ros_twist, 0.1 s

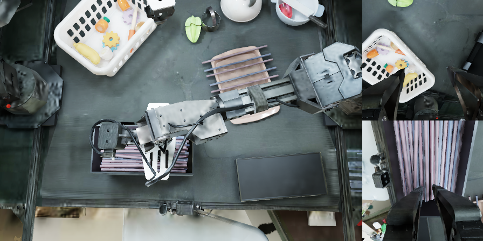R -178 54 177, -5 8 -100, 100 -1 -5, 12. L 116 65 280, 1 0 -100, -96 -27 -1, 61. Camera -250 -8 838, 21 3 -98, 1 -100 -3

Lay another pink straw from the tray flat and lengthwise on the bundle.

right_twist: {linear: {x: 0.000, y: 0.000, z: 0.000}, angular: {x: 0.00, y: 0.00, z: 0.00}}
right_gripper: {position: 0.012}
left_twist: {linear: {x: 0.000, y: 0.000, z: 0.000}, angular: {x: 0.00, y: 0.00, z: 0.00}}
left_gripper: {position: 0.061}
